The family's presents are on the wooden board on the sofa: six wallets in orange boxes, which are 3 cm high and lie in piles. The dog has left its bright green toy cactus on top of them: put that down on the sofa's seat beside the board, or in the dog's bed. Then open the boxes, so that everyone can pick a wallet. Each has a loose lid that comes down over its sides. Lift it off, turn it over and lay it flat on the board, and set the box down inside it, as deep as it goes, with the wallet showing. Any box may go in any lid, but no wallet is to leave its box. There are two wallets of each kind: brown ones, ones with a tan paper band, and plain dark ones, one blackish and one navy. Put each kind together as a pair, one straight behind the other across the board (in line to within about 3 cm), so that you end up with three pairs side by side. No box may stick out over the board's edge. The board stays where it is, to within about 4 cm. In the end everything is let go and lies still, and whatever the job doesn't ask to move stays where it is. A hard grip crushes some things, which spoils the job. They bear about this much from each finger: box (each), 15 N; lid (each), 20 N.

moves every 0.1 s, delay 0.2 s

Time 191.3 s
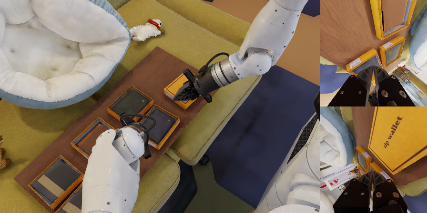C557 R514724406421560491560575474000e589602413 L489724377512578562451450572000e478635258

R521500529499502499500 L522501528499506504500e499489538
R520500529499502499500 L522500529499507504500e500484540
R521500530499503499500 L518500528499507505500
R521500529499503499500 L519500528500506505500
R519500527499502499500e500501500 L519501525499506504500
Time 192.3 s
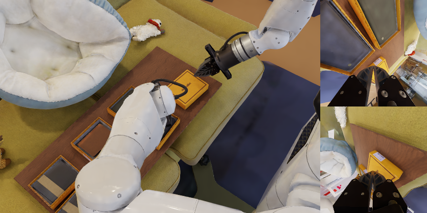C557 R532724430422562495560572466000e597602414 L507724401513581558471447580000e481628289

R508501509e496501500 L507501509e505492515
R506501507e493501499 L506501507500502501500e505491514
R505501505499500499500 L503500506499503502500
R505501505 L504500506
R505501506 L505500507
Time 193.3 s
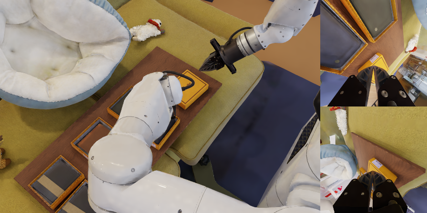C557 R537724436422562495559572463000e597603415 L511724407513581557476447581000e484626297

hold
hold
R500508500 L503509502
R501516502 L505517504
R501520502 L505521502
R501521500 L503522500
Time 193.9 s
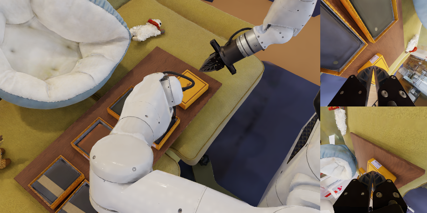C557 R537727436422562494560571464000e595606415 L511727408512581557477447581000e485627298

R499516499 L502517500
R499512499e491510499 L502512501e505501507
R496505498e490504499 L504505504e505497508
R496503495 L504502505
R495501494 L505500507
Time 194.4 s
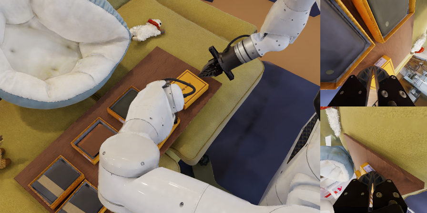C557 R536734436422562494560571463000e593613415 L513735408513582556477447582000e487631301

R493500493 L506500507
R495499495 L505500504
R496498496 L506498503
R496491496 L506491503
R496484496 L506483503
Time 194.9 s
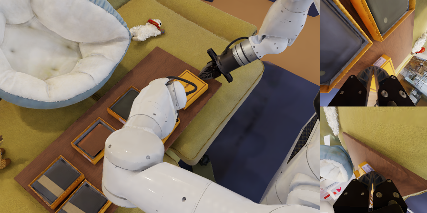C557 R535734435422563496560571463000e592610415 L513735410511582556477447582000e488630303

R496478497 L506476504
R496476497 L506474504
R496481497494503500500 L505479503501495494500
R495486497489506500500 L505484503500489490500
R495489496486507501500 L506487502500487487500
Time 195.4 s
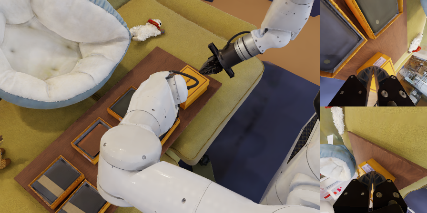C557 R535726435423563495559570459000e593605414 L513727410512582556472449581000e487628301

R496490497485508501500 L507488502500487486500
R496490496484508501500 L507488502501487484500
R496490496483507501500 L507488501502488483500
R495490494482505502500e514503503 L506488499502490483500
R496492493481504502500e521505504 L506488499502491482500e495507485
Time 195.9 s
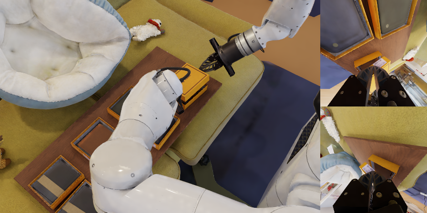C557 R534721434421561490550554433000e595604414 L513723409517579558441460571000e484631295

R493488494481505503500 L505488498502491481500
R492488493481504502500 L502488497502492482500
R491488492481502503500e527513503 L502489497502493481500
R490489493481502503500e523517502 L502489496502493481500
R492491491481502502500 L502490495502493481500
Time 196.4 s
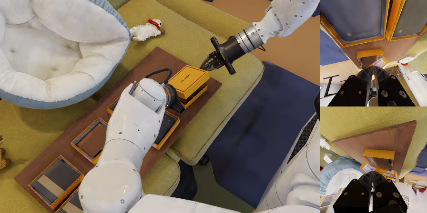C557 R534718431419554476544527414000e605608416 L512719406531571563421482559000e482636286

R492491490481501501500 L502490495502494480500
R493493489481500500500 L501491494502494480500
R492494488481501500500e513521500 L500491494501493481500
R493496487481501498500e510518499 L500492493499493481500
R492494487481502498500 L500492492499493481500
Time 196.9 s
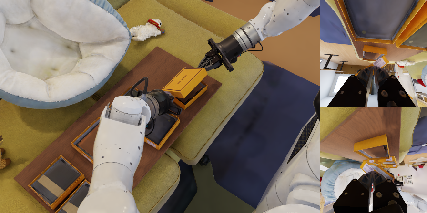C557 R532715427419544462539494408000e611616417 L511716402544558569412510547000e481642278

R492495486482503496500 L499493491497492482500
R493497485483503494500 L499494491495491483500
R492496484484504493500 L498494491493490485500
R492497484484505492500 L499495490492490486500
R492496485484505493500 L500494490492490486500
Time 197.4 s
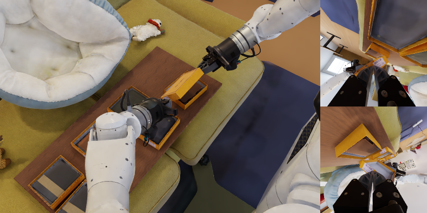C557 R529714422420539455529461413000e613620416 L509715396548550571414541530000e482646271

R492496485485505493500 L500494490492490486500
R493497484485505492500 L499495490492491486500
R493497484484505492500 L500495491493491485500
R495497489491503496500 L501495496497494491500
R495497490493502497500 L502496496497495493500
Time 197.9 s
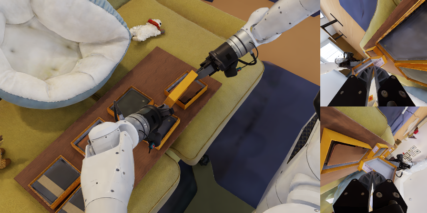C557 R526714416420539454510434426000e613618416 L506715390547550572424565504000e482647264

R495497489490503495500 L502495495495494491500
R495497489490503495500 L502495494496494490500
R496497492494501498500e503502500 L503495498499497494500
R496498492494501498500e503502500 L503496498498498495500
R495498491492502497500 L503495497496496493500
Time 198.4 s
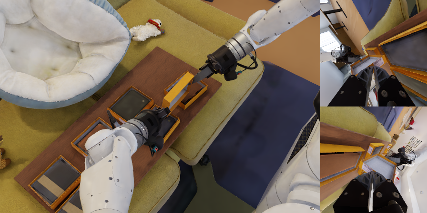C557 R525714413421539453501424435000e614617416 L505715387546550573433574492000e482647259

R494497490491503496500 L501495496496494491500
R495498490493502496500 L502496497497496493500
R497497493496500499500 L503496499499499496500
R498497495 L505495502e502505498
R498498496 L504495502e502505498
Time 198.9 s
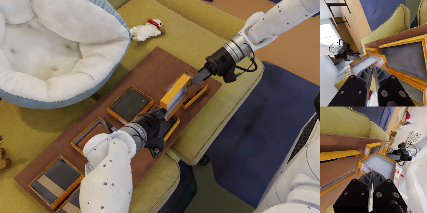C557 R524714411421539453494418443000e614617416 L504715384546551573441579483000e482648257

R497497496 L504496503
R498497496 L504496503
R498497496 L504496503
R498497496 L504496503
R498498496 L504496503
R492498489494502497500 L497496496498497495500
R485498482489504494500 L491496489495494490500
R480495476486505493500 L485496483493491487500
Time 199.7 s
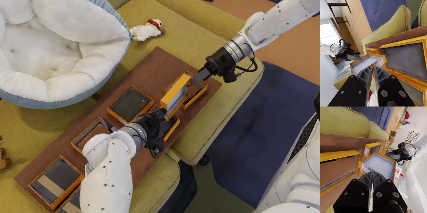C557 R522714409421540453489415448000e614617416 L503714383547550573446581479000e483648255

R478495474485506493500 L483497481492490486500
R478495473484506493500 L483497481492491486500
R479496473484506492500 L483497481492491486500
R479497472484506491500 L481497481492490486500
R479496472484505491500 L481497481492490485500
